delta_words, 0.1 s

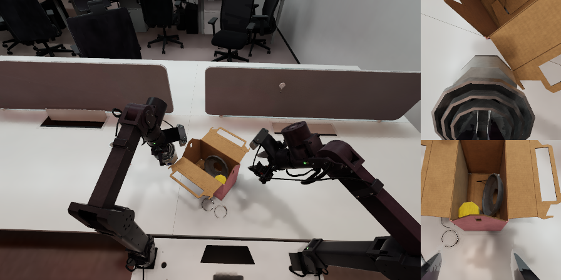R 160 518 337, -53 75 40, 61 0 79, 60. L -166 556 413, 5 96 27, 26 25 -93, 9. Camera 817, 1 77 64, 100 -2 0

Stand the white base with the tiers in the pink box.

R right 0 close 1 L right 40 up 16 tipaway 4 cw 18 tipleft 2 close 9
